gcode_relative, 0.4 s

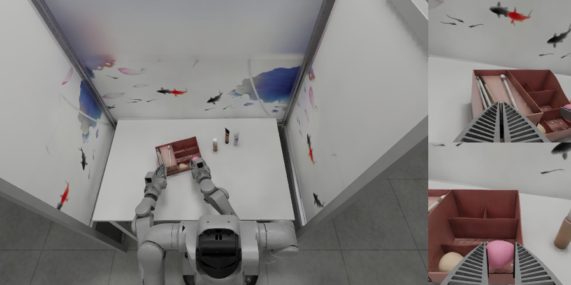R 522 137 76, 81 27 -51, 32 -95 0, 40. L 461 319 119, 92 -8 -37, -3 -99 14, 1. Camera -183 -6 1360, 54 2 -84, 0 -100 -3

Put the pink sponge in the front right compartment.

T1 G91 G1 X4.6 Y3.9 Z-19.3 A0.2 B-0.1 C-0.3 S34.0
T2 G91 G1 X0.0 Y0.0 Z0.0 A0.0 B0.0 C0.0 S1.9
